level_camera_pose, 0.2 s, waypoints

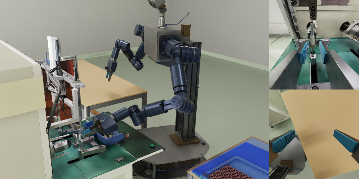R -221 796 2458, -29 95 -10, -25 2 97, 92. L -260 779 1449, -82 27 -50, -52 -1 85, 25. Base. Camera 917, 0 34 94, 100 0 0
R445699864471595490475502597092 L435695612418527450448499585025 B500500500

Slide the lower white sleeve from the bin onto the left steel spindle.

L442692617418527450448499585024
